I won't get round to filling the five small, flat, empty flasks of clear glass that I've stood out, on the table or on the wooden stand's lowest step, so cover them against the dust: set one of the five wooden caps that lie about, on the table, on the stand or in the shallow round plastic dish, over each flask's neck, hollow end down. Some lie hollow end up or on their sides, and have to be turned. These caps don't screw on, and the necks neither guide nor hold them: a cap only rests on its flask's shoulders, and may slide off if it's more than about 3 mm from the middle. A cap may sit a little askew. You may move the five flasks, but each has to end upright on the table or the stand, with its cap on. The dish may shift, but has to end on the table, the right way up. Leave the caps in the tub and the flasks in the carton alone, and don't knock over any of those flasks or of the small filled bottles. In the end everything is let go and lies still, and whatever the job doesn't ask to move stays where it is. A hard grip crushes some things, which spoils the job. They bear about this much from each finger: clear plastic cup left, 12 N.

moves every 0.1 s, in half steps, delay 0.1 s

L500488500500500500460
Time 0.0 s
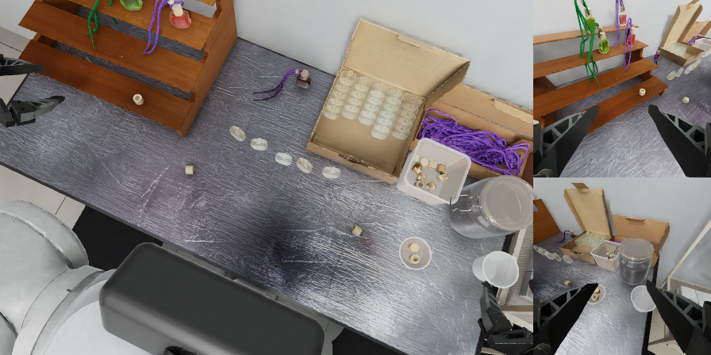C577 R600664245502557582600503496083e527646165 L394666340565559548559500419082e381630235

L500476500500500500460
L500468500500500500464e476466491
L500468500500500500483e471456489
L496486495497502504493
L496496497
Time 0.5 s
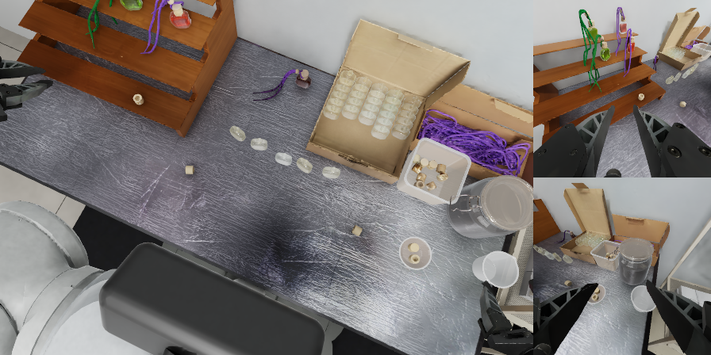C577 R600664245502557582600503496083e527646165 L394660340565559548559500419033e378626234

hold
hold
hold
L511512495500502500500e504504498
L538548482498512501500e509512496
L576592460496526500500e517524494
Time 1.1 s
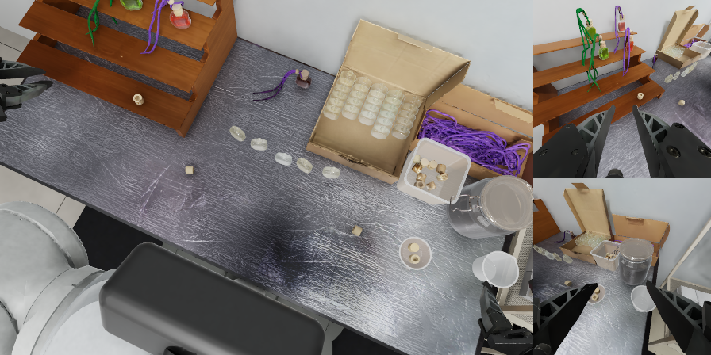C577 R600664245502557582600503496083e527646165 L396662339566560546557500418033e378626234

L615620438496536497500e525534493
L647628418497546493500e533540489
L667620403499550489500e536540492
L670598397502550486500e536538492
L658574398503546483500e534534493
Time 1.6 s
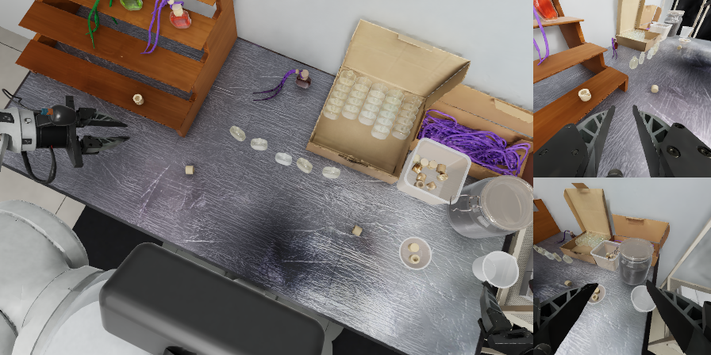C577 R600664245502557582600503496083e527646165 L432693317581557514518498402033e385634232

L628548414506536484500e529528495
L583524446504522489500e520518495
L536508479500510496500e509508500
L510500498
hold
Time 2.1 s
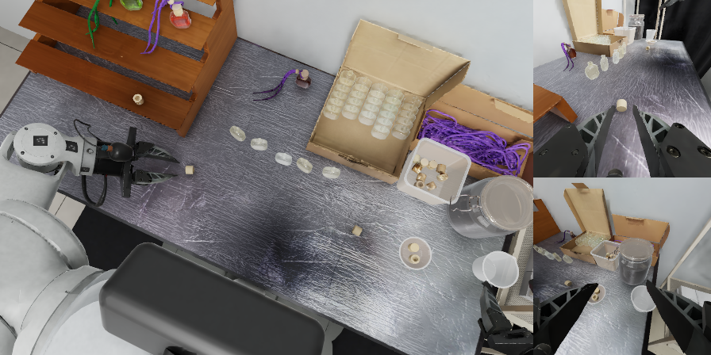C577 R600664245502557582600503496083e527646165 L450699305587550500501500400033e389638231

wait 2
L504506500
L507512501
L510512502e482486513
L507506501e475480514
L502508495
